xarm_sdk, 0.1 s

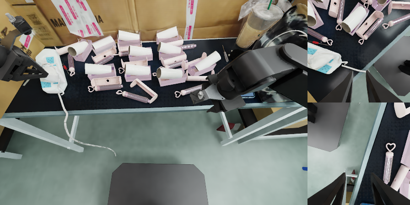R 423 -137 108, 7 21 -98, 93 33 14, 42. L 479 356 181, 33 -27 -90, -64 -77 0, 22. Base. Camera 217 24 484, 48 1 -88, 2 -100 0
right.set_servo_cartesian([422.8, -137.5, 107.9, 171.8, -9.7, 110.7])
right.set_gripper_position(355)
left.set_servo_cartesian([479.3, 356.3, 181.4, -179.9, -25.4, -39.5])
left.set_gripper_position(184)
base.move(0.0, 0.0, 0.0)

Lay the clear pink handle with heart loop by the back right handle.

right.set_servo_cartesian([422.8, -137.4, 107.9, 171.9, -9.7, 110.6])
right.set_gripper_position(349)
left.set_servo_cartesian([479.3, 356.3, 181.3, -180.0, -25.5, -39.5])
left.set_gripper_position(174)
base.move(10.5, -1.0, 0.0)
